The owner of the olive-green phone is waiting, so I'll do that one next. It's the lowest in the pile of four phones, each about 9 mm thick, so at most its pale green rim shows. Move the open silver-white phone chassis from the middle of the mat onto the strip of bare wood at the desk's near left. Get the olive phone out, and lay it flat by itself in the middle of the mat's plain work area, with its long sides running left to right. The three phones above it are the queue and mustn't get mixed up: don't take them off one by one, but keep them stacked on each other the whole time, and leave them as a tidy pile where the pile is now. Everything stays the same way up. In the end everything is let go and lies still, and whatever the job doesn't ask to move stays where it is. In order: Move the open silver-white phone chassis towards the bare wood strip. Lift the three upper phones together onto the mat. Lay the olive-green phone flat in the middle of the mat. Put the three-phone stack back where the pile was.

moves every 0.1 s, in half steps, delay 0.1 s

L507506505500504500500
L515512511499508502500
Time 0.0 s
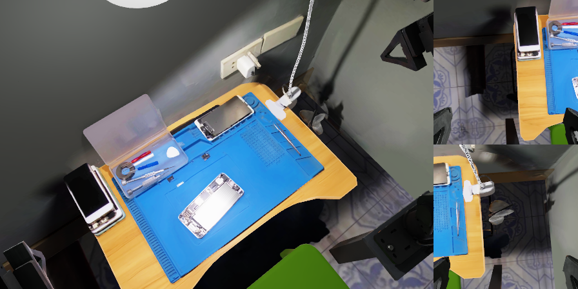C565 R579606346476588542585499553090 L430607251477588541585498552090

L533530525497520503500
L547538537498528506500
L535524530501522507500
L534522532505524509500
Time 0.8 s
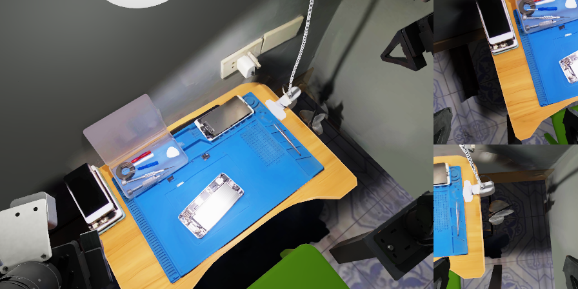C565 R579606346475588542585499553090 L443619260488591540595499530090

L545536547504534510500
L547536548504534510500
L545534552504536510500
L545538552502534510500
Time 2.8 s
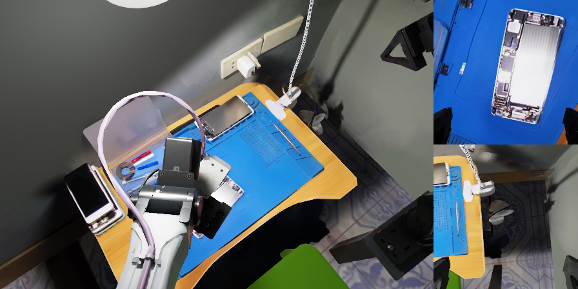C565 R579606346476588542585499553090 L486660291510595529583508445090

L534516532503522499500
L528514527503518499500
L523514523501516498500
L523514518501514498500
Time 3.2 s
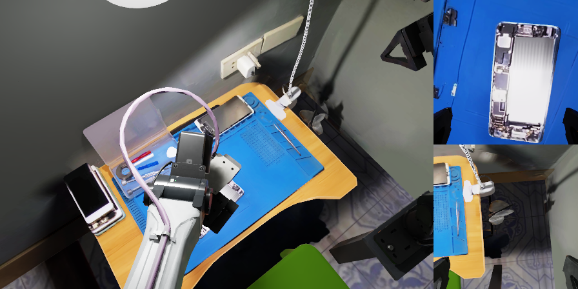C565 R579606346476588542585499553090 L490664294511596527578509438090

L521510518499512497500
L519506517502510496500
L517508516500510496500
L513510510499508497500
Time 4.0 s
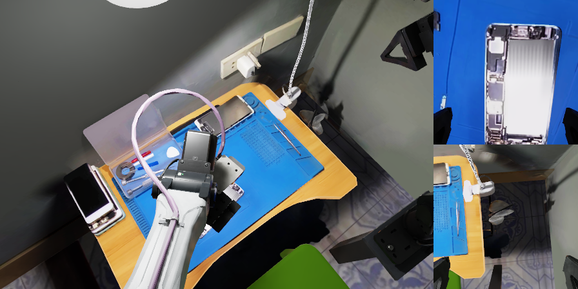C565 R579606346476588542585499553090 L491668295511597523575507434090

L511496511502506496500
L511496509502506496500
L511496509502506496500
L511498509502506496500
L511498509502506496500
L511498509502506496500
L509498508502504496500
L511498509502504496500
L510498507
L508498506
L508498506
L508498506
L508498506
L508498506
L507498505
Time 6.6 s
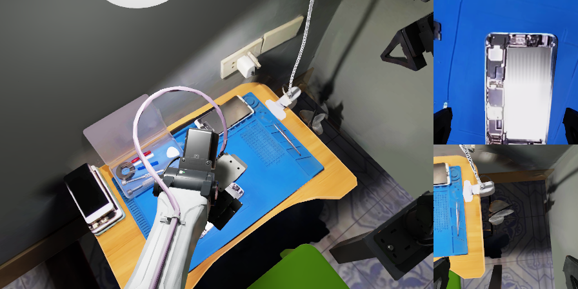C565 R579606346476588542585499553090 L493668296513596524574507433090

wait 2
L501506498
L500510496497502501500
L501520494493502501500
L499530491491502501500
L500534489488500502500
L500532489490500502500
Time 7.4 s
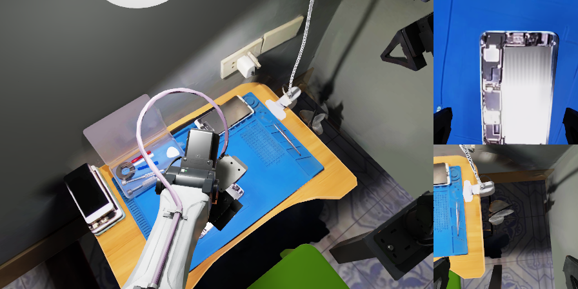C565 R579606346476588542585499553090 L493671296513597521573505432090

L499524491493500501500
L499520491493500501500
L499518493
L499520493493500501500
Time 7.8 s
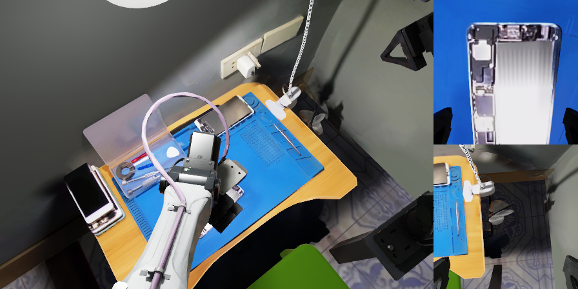C565 R579606346476588542585499553090 L493675295513598517573503431090

L499518493
L499516493
L499514493496500500500
L499510493
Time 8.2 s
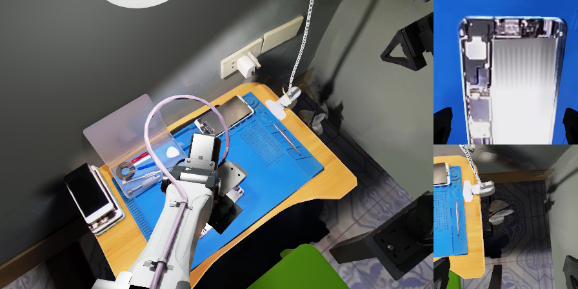C565 R579606346476588542585499553090 L493677294512598515573501431090

L499510493
L499506493
L498504495
L498504495
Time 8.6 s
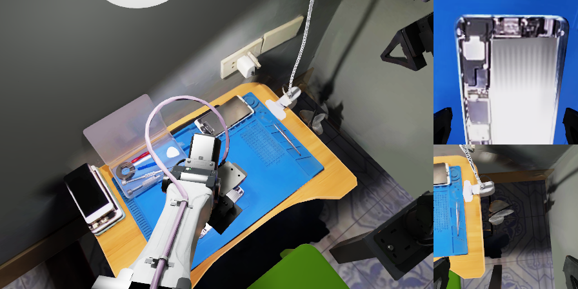C565 R579606346476588542585499553090 L493678294512598514573501431090

L498504495
L498504495
L498504495
L498504495
L498504495
L498504495
L500502496
L500502496
L500502496
L498502495
L500502496
L500502496
L500502496
L500502496
L500502496497500501478
L500502496497500501478
L500502496497500501488
L497502497499500502493
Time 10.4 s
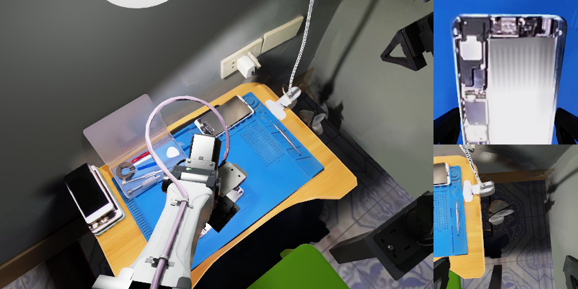C565 R579606346476588542585499553090 L493678294513598514573500431075

L497502497499500502493
L497502497499500502493
L497502497
hold
L497494497
L495486496499498502490
L491468490499494502490
L486448487500490500504
L476428479500478500500
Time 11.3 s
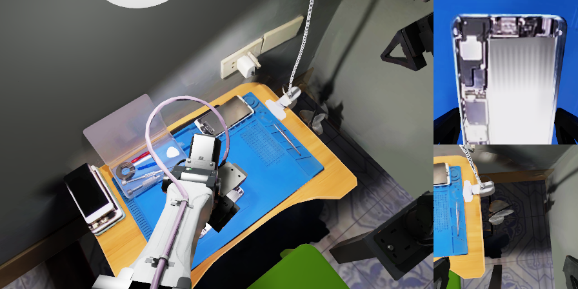C565 R579606346476588542585499553090 L493678293513598513573500431075

L467412475503470499490
L457412473506458501490
L445424466506450501504
L441450455502444501500
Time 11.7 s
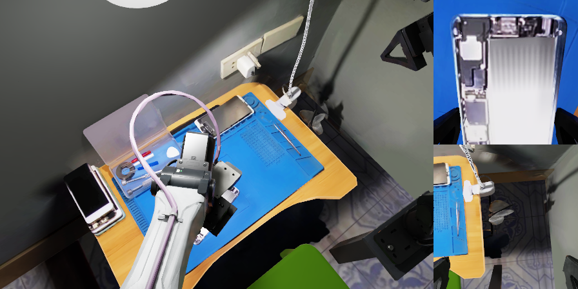C565 R579606346476588542585499553090 L490668289512598514580499440075

L439466450499442502490
L440478453499442502490
L441482455502442501504
L442484458504440502500
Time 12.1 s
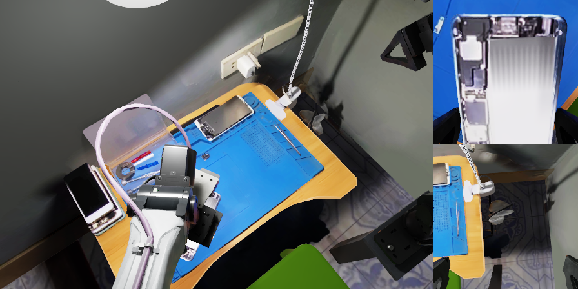C565 R579606346476588542585499553090 L482666281508599514593498462075

L440486461506440502490
L441486464507440503490
L441488466510440502504
L440488468510442502500
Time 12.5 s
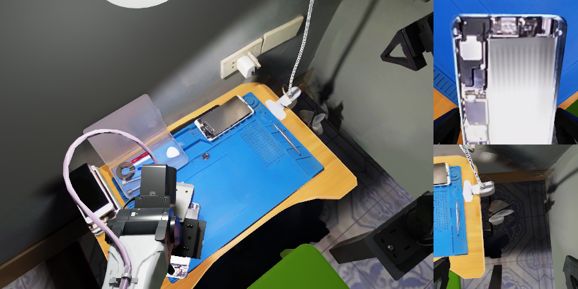C565 R579606346476588542585499553090 L474666272504599513599498488075

L441488470511442505490
L441488470511442505490
L442488469509442504504
L438494467509442504500
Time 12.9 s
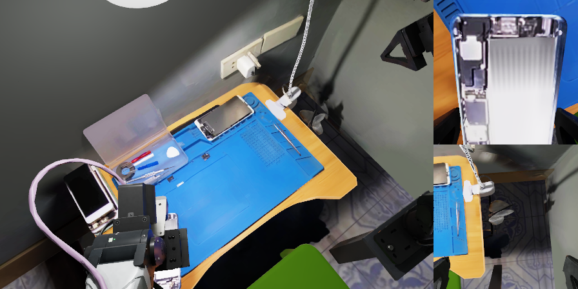C565 R579606346476588542585499553090 L466667265500599513599498515075

L438500467508442506490
L442516467508444506490
L446522473508450506504
L458516486508462506500
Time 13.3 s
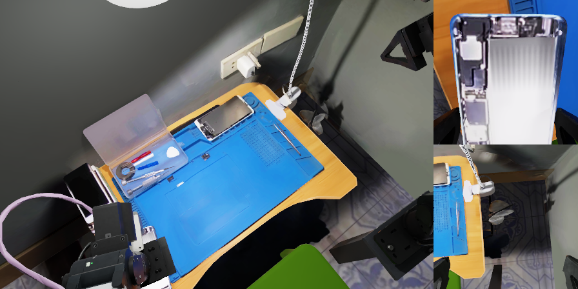C565 R579606346476588542585499553090 L459670258497599512591498541075

L466514498509472508490
L472514505511478509490
L475520502509480508504
L476516501506484507500
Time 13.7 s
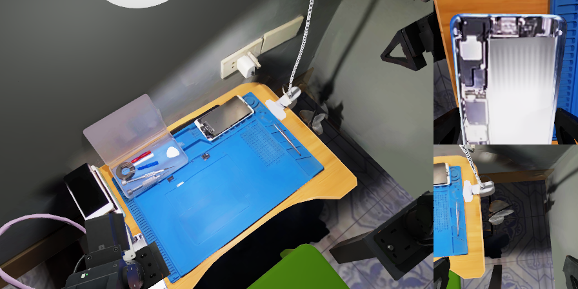C565 R579606346476588542585499553090 L456674255495599512586498551075

L478514506506488507490
L481512509506490507490
L482514506506492507504
L485514504504492506500
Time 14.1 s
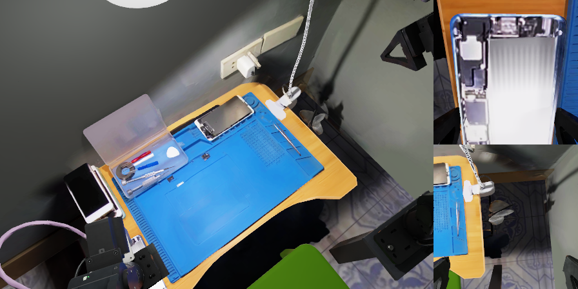C565 R579606346476588542585499553090 L455677255494599512584498554075

L485512504504492506490
L486514503503492503490
L490512498501492503504
L492508492501494503500
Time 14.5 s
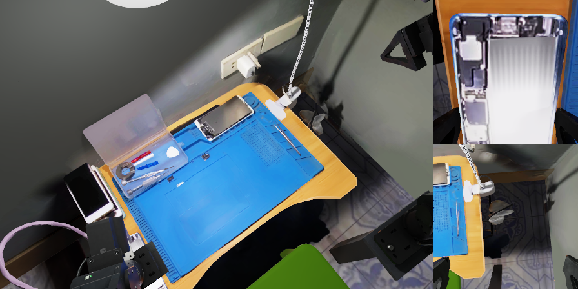C565 R579606346476588542585499553090 L454679257492599515584499555075

L493508491499494502490
L495508491499494502490
L496508490499494502504
L495508491499494502500
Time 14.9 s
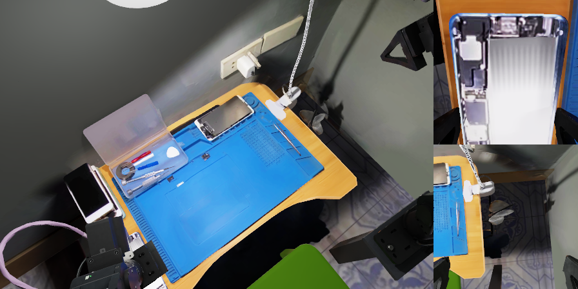C565 R579606346476588542585499553090 L453679257492599515584499555075

L495508491499494502500
L495508491499494502490
L496508490499494502490
L495508491499494502504
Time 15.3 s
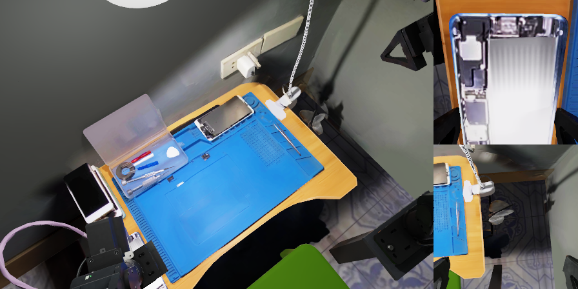C565 R579606346476588542585499553090 L453679257492599515584499555075

L495508491499494502500
L495508491499494502500
L496508490499494502490
L496508490
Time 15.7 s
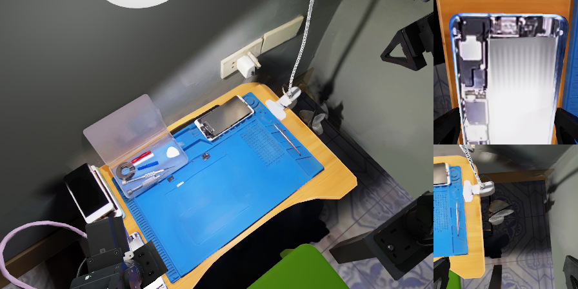C565 R579606346476588542585499553090 L453679257492598515584499555075

L496508490499494502504
L496508490
L496508490
L496508490497494501490
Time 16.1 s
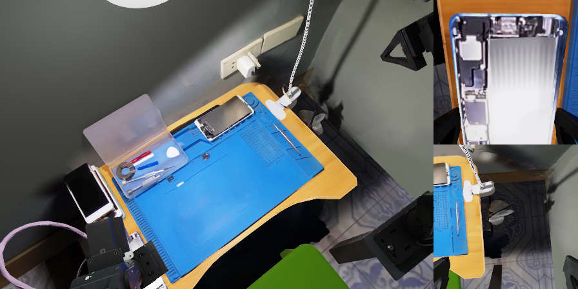C565 R579606346476588542585499553090 L453679257492598515584499555075

L496508490
L496506490498494499514
L496506490497494501508
L495494491
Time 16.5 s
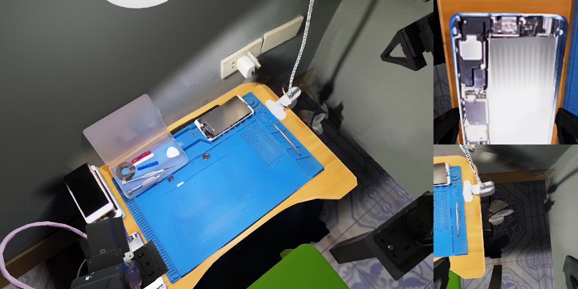C565 R579606346476588542585499553090 L453679256492599515583499555081

L494476499
L489452506502496501500
L483430519506496502500
L464410548513496505500
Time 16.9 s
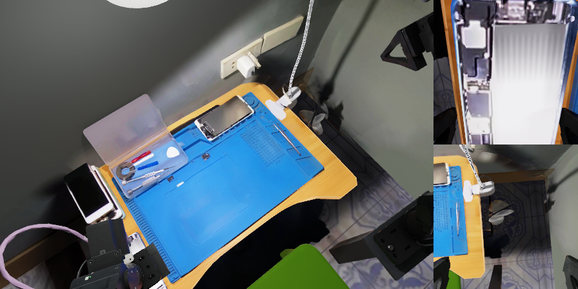C565 R579606346476588542585499553090 L453678255492599512583500556082

L454408563514498508500
L447424569512498507500
L448444567509500508500
L453464558506502507500
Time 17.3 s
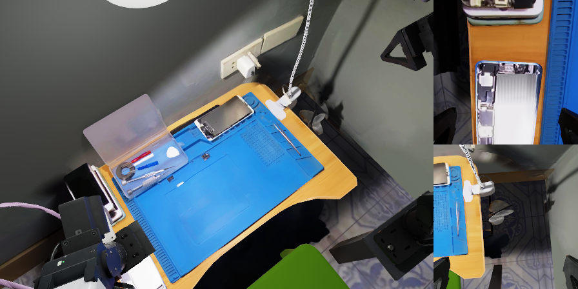C565 R579606346476588542585499553090 L446666266489597520581498558082

L452472562508502508500
L446472570509502508500
L444472574512500507500
L440474579516500509500
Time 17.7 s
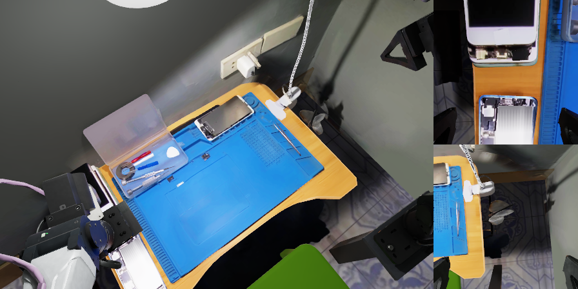C565 R579606346476588542585499553090 L440664275487597521581498558082

L439476583517502512500
L440478585517502512500
L442480584517502512500
L445482577518502510500
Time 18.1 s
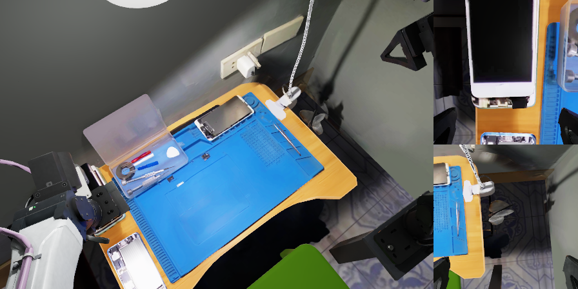C565 R579606346476588542585499553090 L433664286485596525581498558082

L450482566516500509500
L456482557514500508500
L469480543512500507500
L474484537510502507500
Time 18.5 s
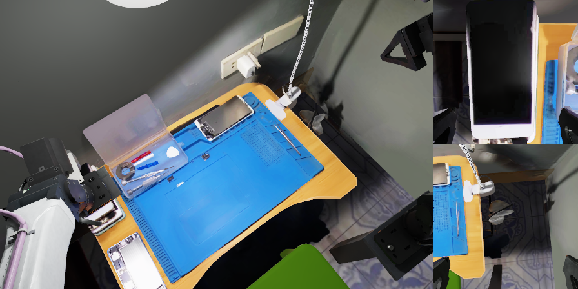C565 R579606346476588542585499553090 L427666293483594528581497558082

L475486533508502506500
L474490535508500506500
L474490535508500506500
L476488531508500506500
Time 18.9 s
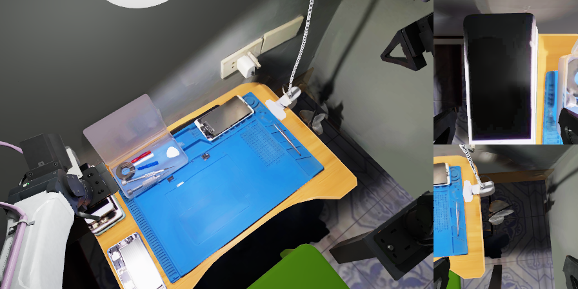C565 R579606346476588542585499553090 L426667296483594528582498558082

L477488527507500505500
L479492524507500505500
L481490520505500504500
L482488516507500505500
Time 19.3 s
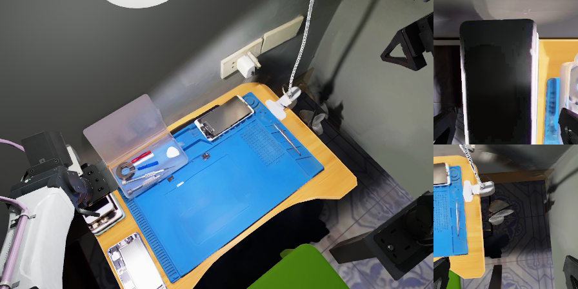C565 R579606346476588542585499553090 L425669297483594528582498558082

L482482516507500505500
L482480516507500505500
L484480517507500505500
L484480517507500505500
L485480515507500505500
L485482515507500505500
L485482515507500505500
L485480515507500505500
L485480515507500505500
L485482515507500505500
L485480515507500505500
L485480515507500505500
L485482515507500505500
L485480515507500505500
L485480515507500505500
L485482515507500505500
L485480515507500505500
L485480515507500505500
L486486513507500505508
L486490513505500504508
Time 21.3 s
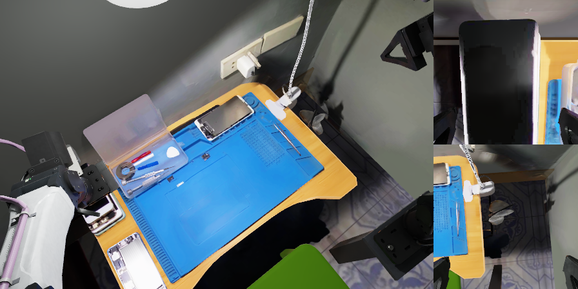C565 R579606346476588542585499553090 L424669298483595528581498558084

L487502510503500503505
L488516508499502502500
L487524505497502501500
L488526503497500501500
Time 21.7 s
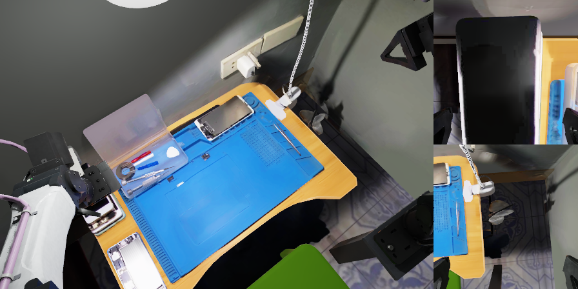C565 R579606346476588542585499553090 L425672297484595526582498558089

L488516503499500502500
L487510505
L490510504502500501500
L490514502
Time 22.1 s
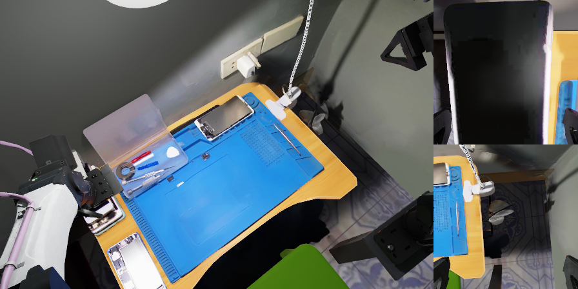C565 R579606346476588542585499553090 L425675297485596524582499558089

L491516501497500501500
L491510501
L490508502
L490506502501502503500
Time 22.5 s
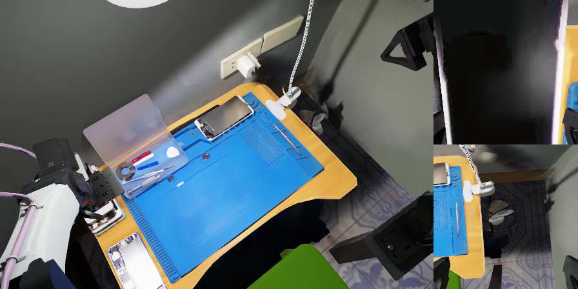C565 R579606346476588542585499553090 L425678296485596522582499558089

L491502505
L492502503
L490500502
L490498502
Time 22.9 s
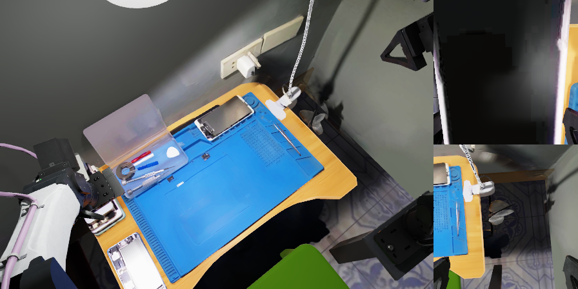C565 R579606346476588542585499553090 L424679296485596522582499557089

L490498502
L490498502
L490498502
L492498503
L495498502
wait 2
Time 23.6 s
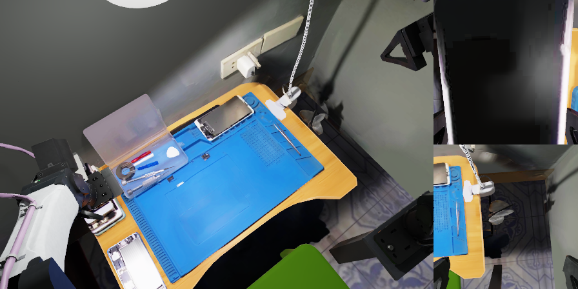C565 R579606346476588542585499553090 L424679297485596523582499557089

hold
L499500502500500500474
L499500502500500500474
L499500502500500500485
L497500501500498500489
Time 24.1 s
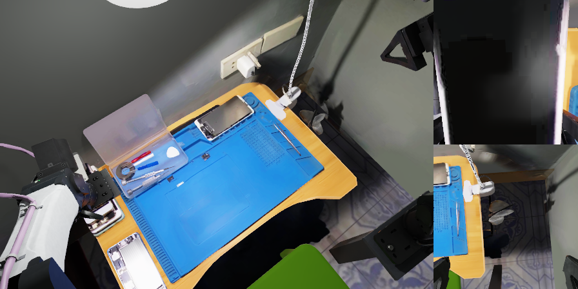C565 R579606346476588542585499553090 L424679297485596523582499557075

L497500501500498500489
L497500501500498500489
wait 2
L497498501
hold
L498492499
L498484499
L498472499
L501460498
L502444496
L503428497
L505412493
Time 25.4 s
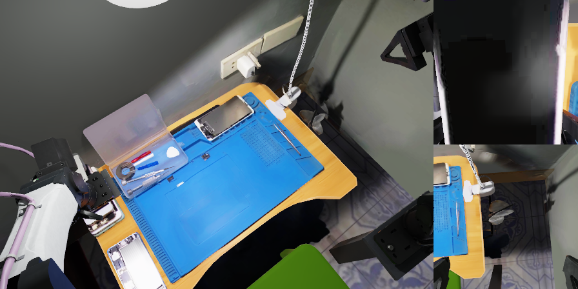C565 R579606346476588542585499553090 L424678296487597521582499557075

L507396494507498505490
L513386490510500507490
L514380493514502508490
L521386487516506509490
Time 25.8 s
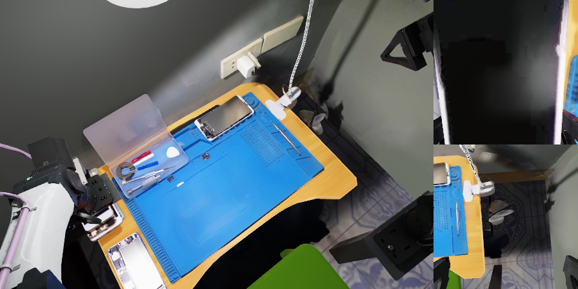C565 R579606346476588542585499553090 L427674291489598516582500557075

L530400476516510509490
L544422462512516507490
L556434456510520507490
L560442462511526505490
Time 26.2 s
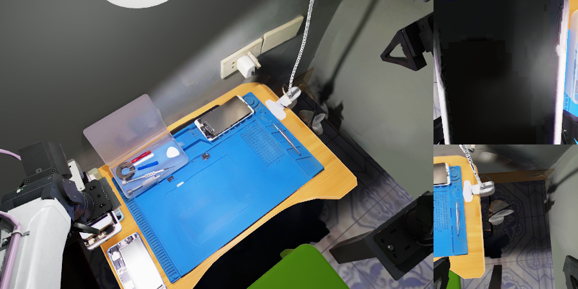C565 R579606346476588542585499553090 L431665285488598518584500555075

L560444471513530505490
L562446483515536506490
L565450491516542504490
L571454502516548504490
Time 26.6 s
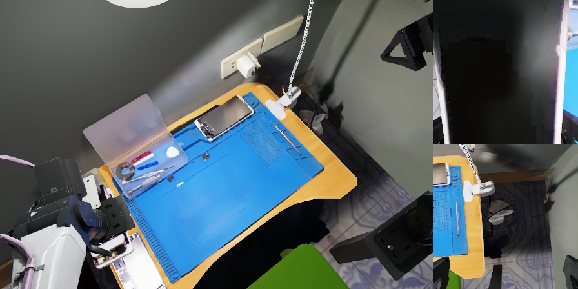C565 R579606346476588542585499553090 L440663277491598518590501543075

L572456509516552503490
L575460517516554503490
L578462522516556503490
L579462525517558501490
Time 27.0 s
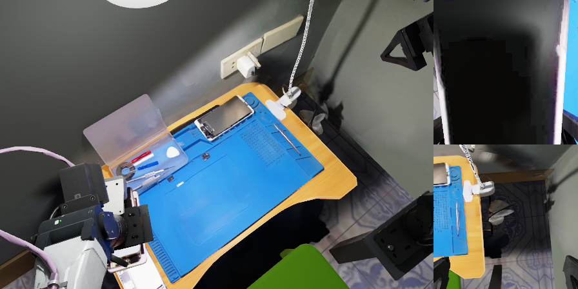C565 R579606346476588542585499553090 L450663276496598520598500521075

L579462525517560501490
L580462527518560499490
L579462529518560499490
L580464536516560498490
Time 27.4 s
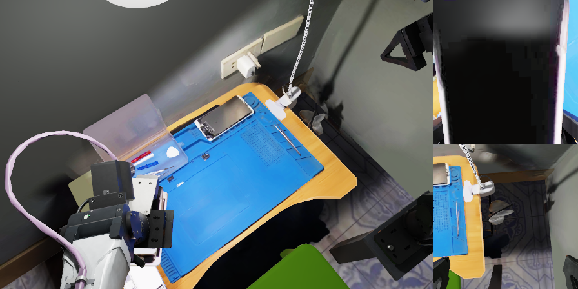C565 R579606346476588542585499553090 L461663278502598520600499493075

L581466543516560498490
L581470554515560496490
L580472562515560496490
L581472565515560496490
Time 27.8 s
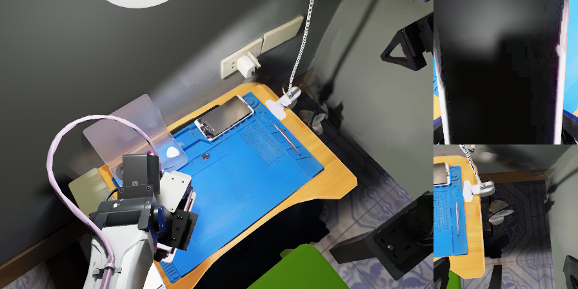C565 R579606346476588542585499553090 L472664281508598519594499465075

L581472565515560496490
L582474563514558493490
L581478561514556493490
L575484554512552492490
